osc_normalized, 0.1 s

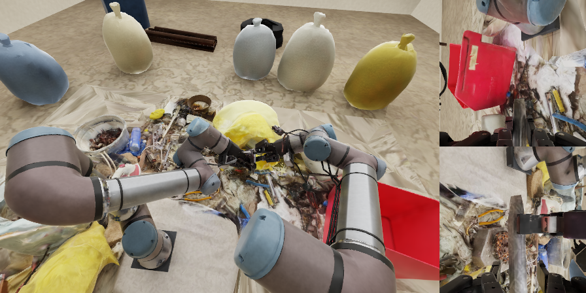R 371 -124 385, 6 77 -64, 5 64 77, 48. L 313 -110 386, -6 -76 -65, 5 65 -76, 20. Camera -117 4 1051, 62 4 -78, 9 -100 2

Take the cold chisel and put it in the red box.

[0.001, 0.002, 0.000, 0.000, 0.000, 0.000, 0.82, 0.000, 0.000, 0.000, 0.000, 0.000, 0.000, 1.00]
